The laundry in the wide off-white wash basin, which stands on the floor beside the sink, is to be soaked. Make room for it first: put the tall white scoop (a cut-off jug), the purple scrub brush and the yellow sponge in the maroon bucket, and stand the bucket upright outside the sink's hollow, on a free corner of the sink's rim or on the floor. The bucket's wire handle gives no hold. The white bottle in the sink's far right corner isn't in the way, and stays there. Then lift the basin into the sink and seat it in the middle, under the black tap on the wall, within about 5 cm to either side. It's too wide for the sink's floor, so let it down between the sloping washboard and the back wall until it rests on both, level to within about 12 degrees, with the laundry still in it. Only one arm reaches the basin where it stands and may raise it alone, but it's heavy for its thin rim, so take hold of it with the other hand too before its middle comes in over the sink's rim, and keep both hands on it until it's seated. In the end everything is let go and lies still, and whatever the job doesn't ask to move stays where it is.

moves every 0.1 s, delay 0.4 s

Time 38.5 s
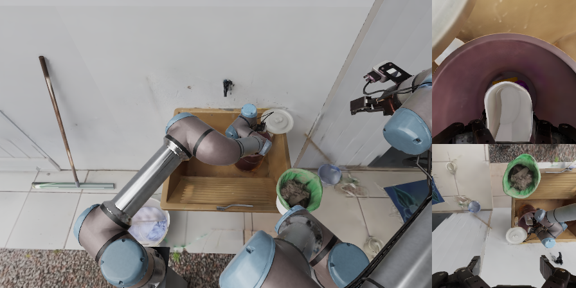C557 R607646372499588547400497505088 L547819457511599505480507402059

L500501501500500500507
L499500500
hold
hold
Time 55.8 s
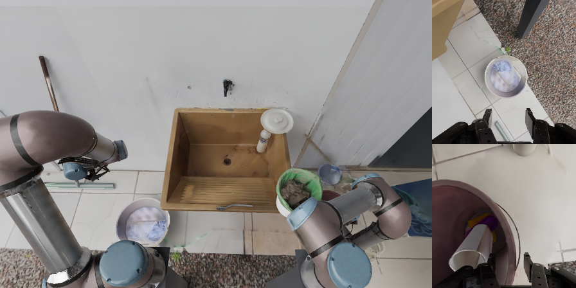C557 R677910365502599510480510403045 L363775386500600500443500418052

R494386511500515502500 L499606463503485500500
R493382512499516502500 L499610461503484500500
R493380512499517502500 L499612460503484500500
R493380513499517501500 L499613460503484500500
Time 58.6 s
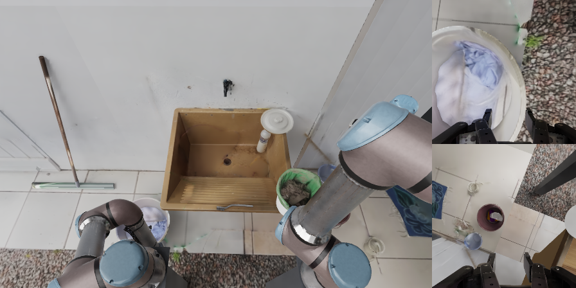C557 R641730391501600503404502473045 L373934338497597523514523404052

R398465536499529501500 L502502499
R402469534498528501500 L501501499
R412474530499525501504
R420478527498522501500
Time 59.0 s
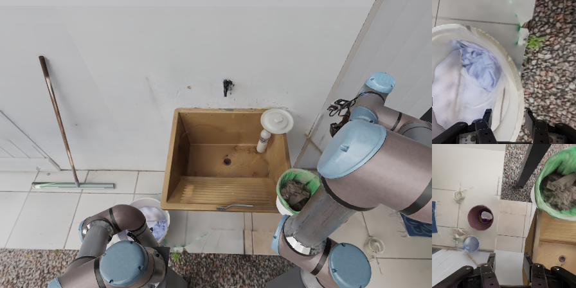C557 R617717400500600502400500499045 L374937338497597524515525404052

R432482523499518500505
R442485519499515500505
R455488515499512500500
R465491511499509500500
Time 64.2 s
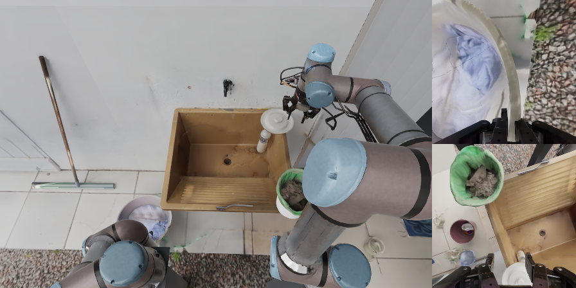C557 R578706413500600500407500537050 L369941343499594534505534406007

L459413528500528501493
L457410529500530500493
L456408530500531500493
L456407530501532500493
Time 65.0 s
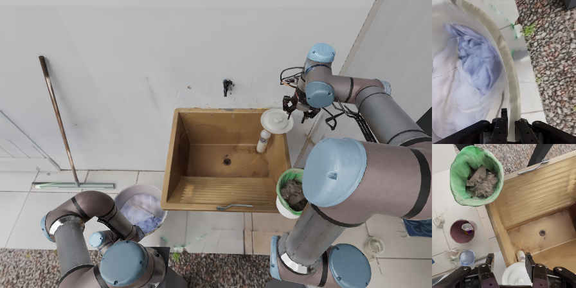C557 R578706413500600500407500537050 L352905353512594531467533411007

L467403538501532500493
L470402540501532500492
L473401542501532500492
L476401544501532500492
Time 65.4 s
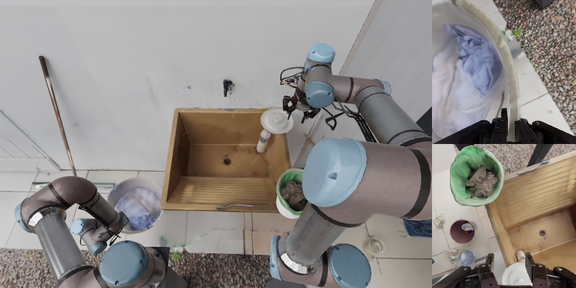C557 R578706413500600500407500537050 L343884361521594526445533424007

R490500500500500501500 L479401545501531500492
R480500500500499502500 L480400545501531500492
R464501499501499503500 L483399544501530500492
R451501499501499504500 L484398543501529499492
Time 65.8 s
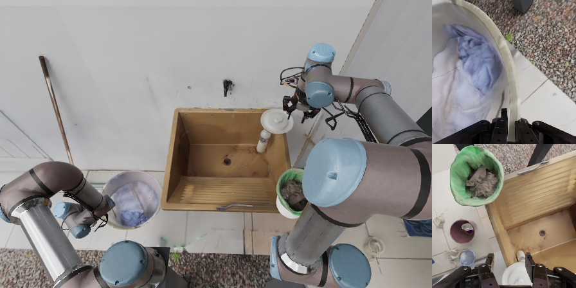C557 R578706413500600500407500537050 L336861370527594520426534441007

R435502498501499505500 L487397541501527499492
R424503497502499506500 L488396540501525499492
R415504496502498507500 L491395538501523500492
R411505496502498507500 L493395536501522500492
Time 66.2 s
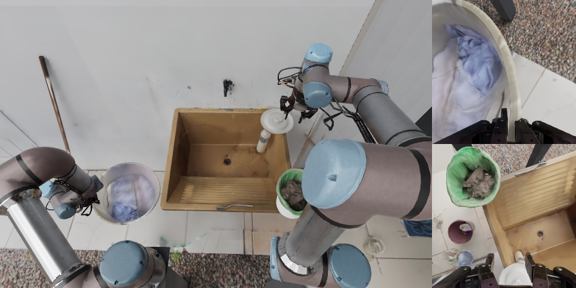C557 R572706413498600501407498536050 L331838380532594512414534462007

R408505496502498508500 L496394534501520500492
R407505496502498508500 L498393533501519500492
R407504496502498508500 L500392531501518500492
R406503497502498508500 L501392530501517500492
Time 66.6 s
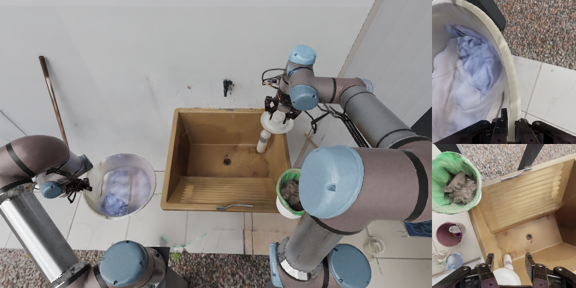C557 R554706412493600502407493535050 L329814389535594506408535480007

R406503497503498508500 L503392530501516500492
R406503497503498507500 L504392530501516500492
R406503496503498507500 L510395531501515500492
R406503496503498507500 L515398532501515500492
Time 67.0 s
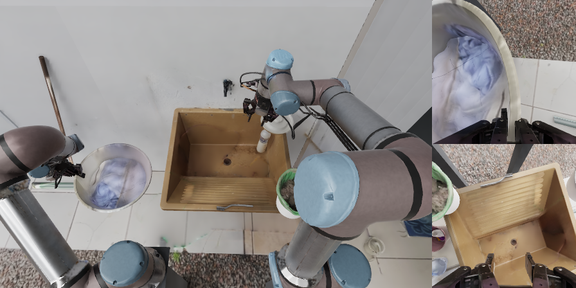C557 R532707411487599504407486533050 L328790397536593500407536495007

R406503496502498508500 L525405535501514500492
R406504496502499508500 L534412537501514500492
R406504496502499508500 L545424539501512500492
R406504497503499508500 L553434540501511500492
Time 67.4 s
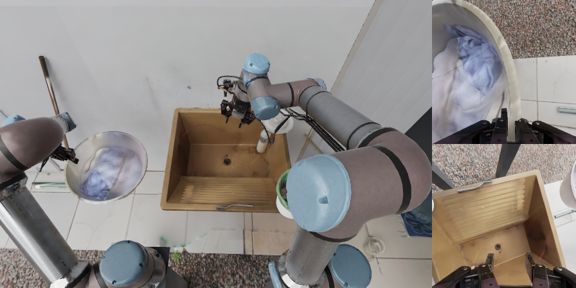C557 R510708410481598506407480531050 L330765404536593496407536508007

R406504497503498507500 L559447540501509500492
R407503497503498507500 L562457539501507500492
R411503496503498507500 L561468536501506500492
R415503496502498507500 L558475532501504500492
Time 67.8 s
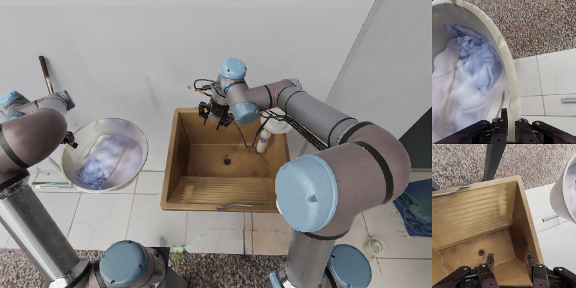C557 R487709408474596507408473530050 L338746413535593492408536518007

R427503497502499506500 L550482527501503500492
R438503497502499505500 L544486523
R450502498501499504500 L534490518
R458502498501499503500 L527491514500501500492
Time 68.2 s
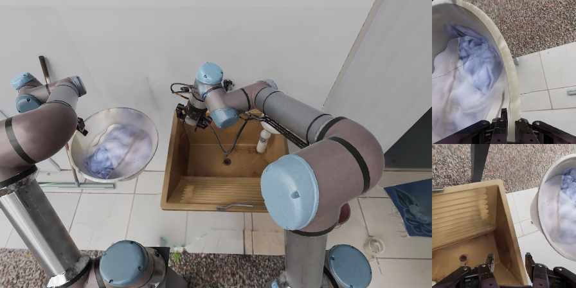C557 R465709407468594509410467528050 L353737422535593490410536524007

R471501498 L518493510
R481501499 L511494506
R489501499 L505494504
R494501499 L502495503
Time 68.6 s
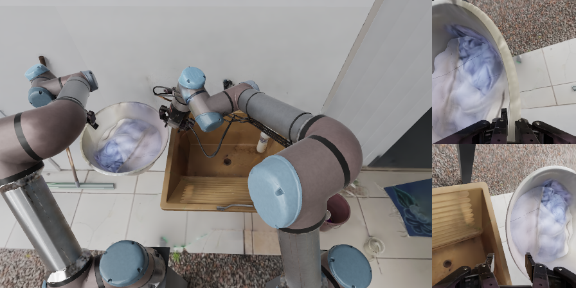C557 R451710406464593510411463526050 L363735428534593489410536525007

R497501499 L501495502
R498501500 L500496502
L500496501
L499498501
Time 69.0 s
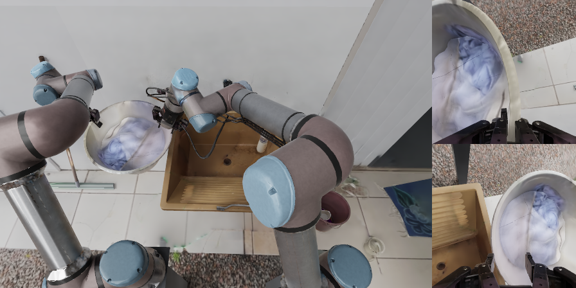C557 R447710406463593510411462526050 L365735429534593489410536525007

hold
hold
hold
hold
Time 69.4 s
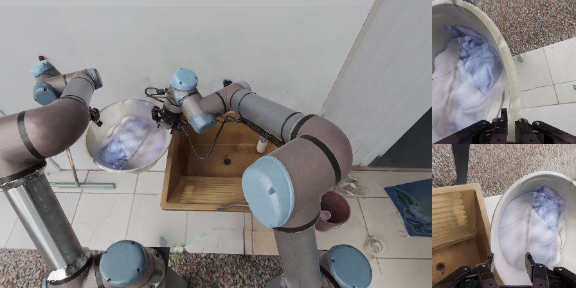C557 R446710406463592510411462526050 L366733429534593489410536526008

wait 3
R500507496501501500500
R499515492502502501500
R499528485503504501500
R498539480504505502500
R496546478505506502500
R495551478505506502500
R491552485504505501500
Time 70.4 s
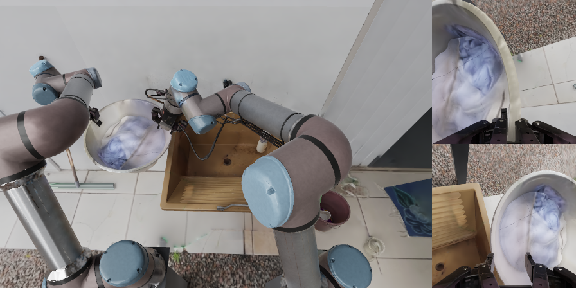C557 R446712405463592512412461526050 L365733429534593490410536526008

R488551493502503501500
R486548499
R484546503
R486538504
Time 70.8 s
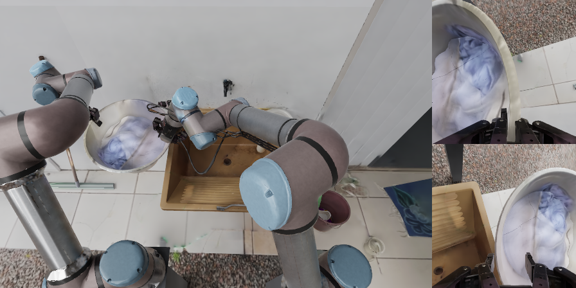C557 R445723400462591517414459529050 L365734429534593489410536525008

R488530505
R491520504500500500460
R494514503500500500460
R497508502501500500460
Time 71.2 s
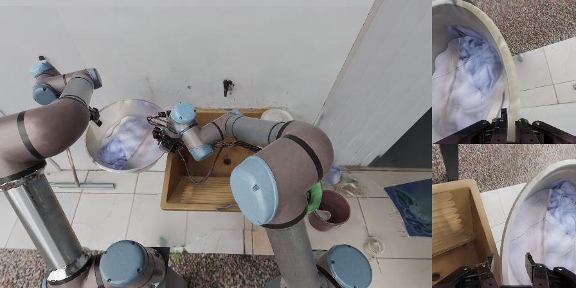C557 R442735400462591518414458530050 L365734429534593489410536525008

R498504501
R499502500500500500460
R499501500500500500472
R500501500500500500487
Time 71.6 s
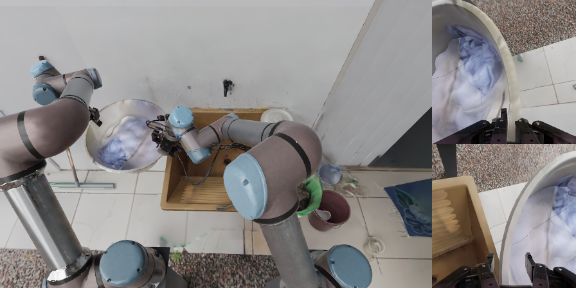C557 R440739401462591518414458530042 L365734429534593489410536526008

R500500500500500500490
R499499500500500500493
R499498500500500500495 L502499499
R499499500500500500495 L502499499
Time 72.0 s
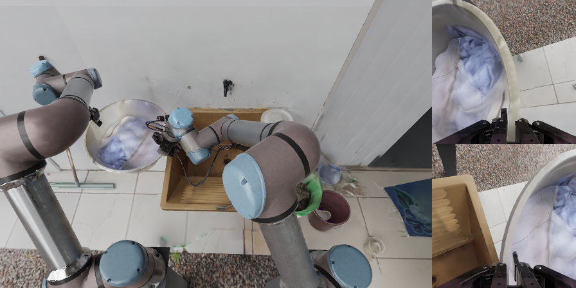C557 R440740401462591518414458530007 L365734430534593490410536526008

R499499500500500500495 L502499499
L502499499
L502499499
L502499499
R499498500 L502499499
R499498500 L502499499
R499498500 L502499499
R499498501 L502499499
R507498501 L508500500
R516497501 L515501501
R531496503499499499495 L529502502
R543494504 L541503502499499500492
R557492506497499498495 L554504503
R568492507497498497495 L564505503498498500492
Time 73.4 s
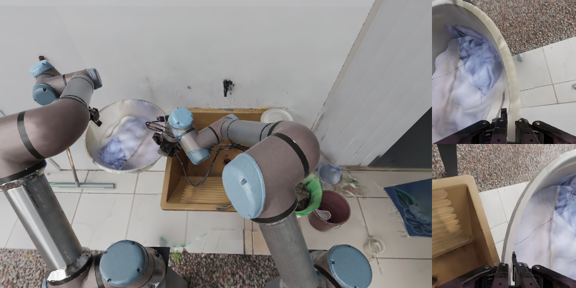C557 R440741401463591518414459530006 L365734429534593489410536525008

R576492508496498497495 L573506503498498500492
R582493508496498497495 L579506504497498500493
R586494508496498497495 L583506504498498500493
R588495508496498498495 L586506504498498501493
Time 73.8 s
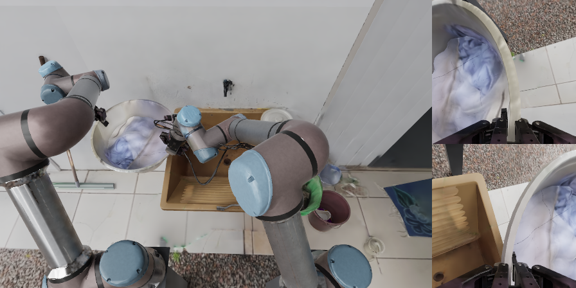C557 R451740402464592516413460530005 L376735430534593489410536525007

R591497508497498498495 L588506504
R592498508497498498495 L590506504498498501494
R594500508497499499495 L593506505
R596501508 L595506505
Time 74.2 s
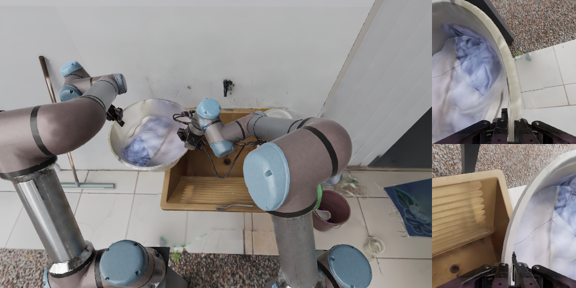C557 R471739405466593513412464529005 L395737432534593487409536522006

R597502509498499500495 L596506505499498500495
R598503509 L597506505
R598504509 L597507505499498500495
R598505509499499500495 L597507506
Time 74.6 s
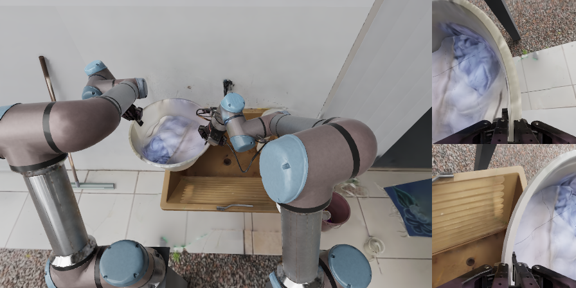C557 R496739408467594509411466529006 L419739434534593486409536520005

R596511509499499500495 L595514506498499500495
R593518509498498500495 L593521506
R585531510 L585535507497499500495
R577542511497499501495 L577546509497499500495
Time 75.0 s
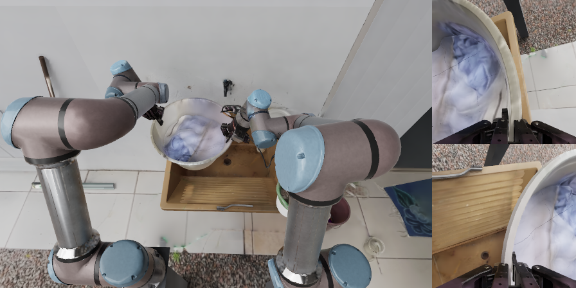C557 R519740411467594508410466529006 L442741436534593486408536519005

R561556510497499501495 L562559509497499500495
R548565510496499501495 L549568510497499500495
R532571510496500501495 L533575510497499500495
R521575510497500500495 L521578510497500500495
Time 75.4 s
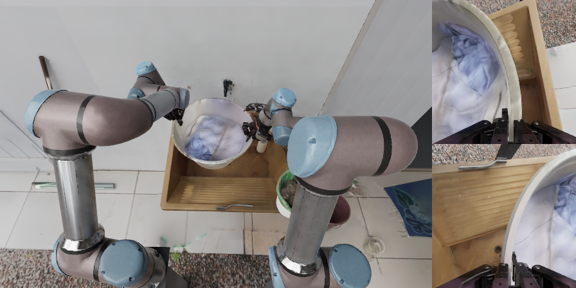C557 R538745414468594506410467528006 L461746438534593484408536517005

R512575513 L513578513497500500495
R507574515498500500495 L507577515
R504570519 L505573519
R503567522 L504569522
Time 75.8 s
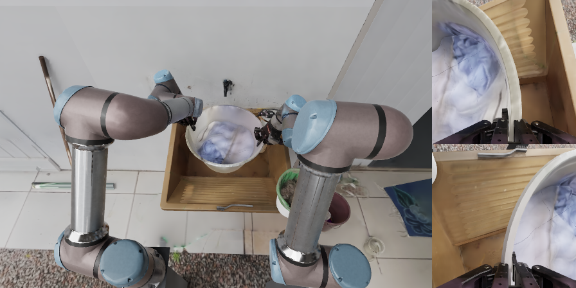C557 R549761417467594503410468529006 L471763440534592482408536516005

R502562524 L503564524
R502559525 L502561525499500500495
R501552523 L502554523
R501547522 L501548521
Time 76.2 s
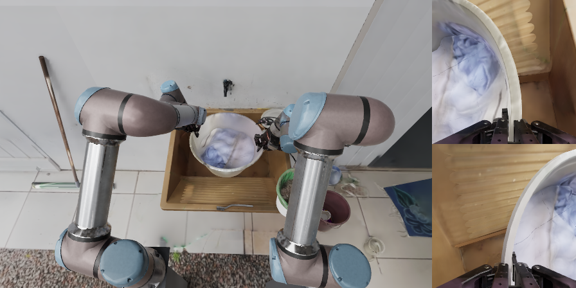C557 R550779420467594501410468529006 L473781444534592480408537515005

R500537518 L501539517
R500529514 L501530514
R500519510 L500520509
R500511506 L500512506
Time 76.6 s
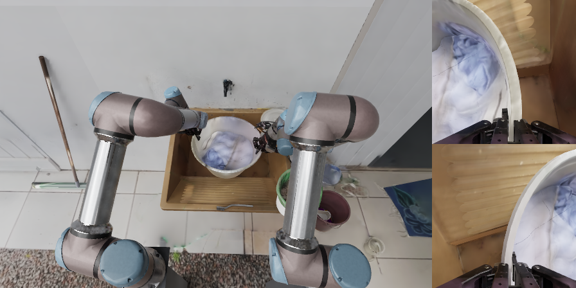C557 R551793426467594501410468529006 L473795450534592480408537515005

R500505504 L500507503
R500502502 L500504502
L500502501
hold
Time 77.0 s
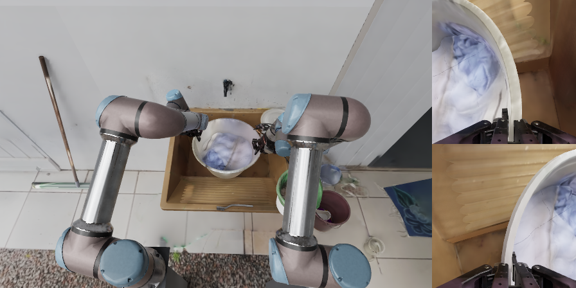C557 R551800429467594501410468529006 L473802453533592480408537514005

hold
hold
hold
R500506504 L500506504
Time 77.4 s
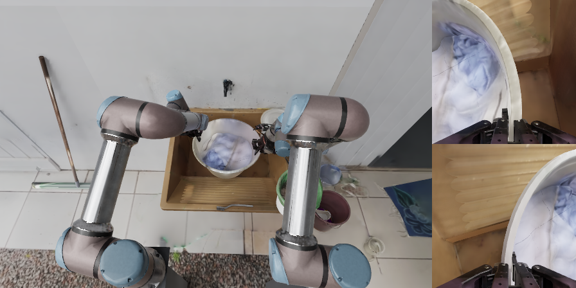C557 R551801429467594501410468529005 L473803453534592480408537515005

R501513508 L500513508
R501519512 L500519512
R501524515 L500523515
R501524514 L500523514
R501522513 L500521513
R501519511 L500518511
R501516509 L500515509
R500511506 L500511506
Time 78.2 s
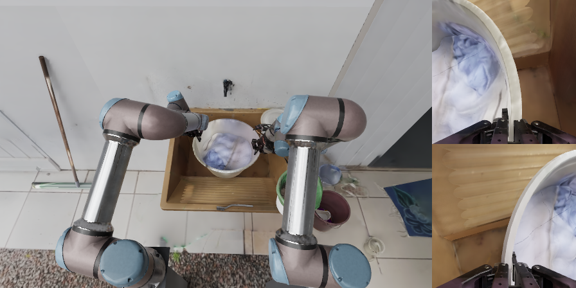C557 R551805432467594501410468529005 L473807456534592480408537515005

R500507504 L499507504
R500504502 L499504502
R500502501 L499502501
hold
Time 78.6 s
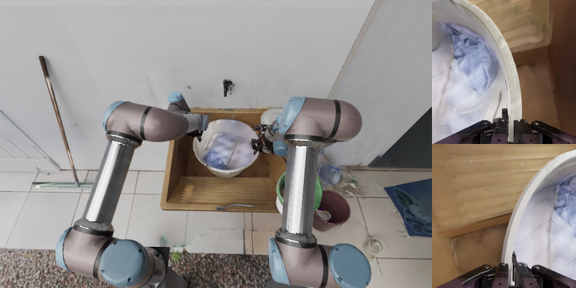C557 R551809435467594501410468529005 L473812459534592480408537515005

hold
hold
hold
R500501500500500500537 L500500500501500500537
